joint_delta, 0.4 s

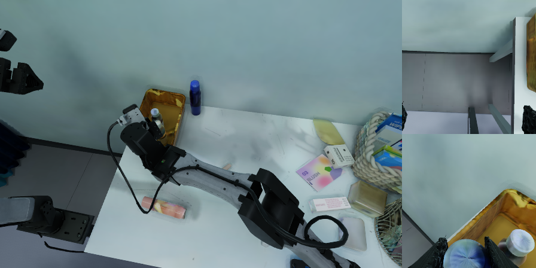R joints 69 145 119 4 28 4, 322 216 140, 74 59 -34, 65 -75 13, 32. L joints 13 76 99 -84 6 9, 275 446 322, 49 1 -87, 2 -100 1, 94. Camera -5 -52 710, 49 9 -87, 18 -98 0

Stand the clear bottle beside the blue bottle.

R505458491497505500468
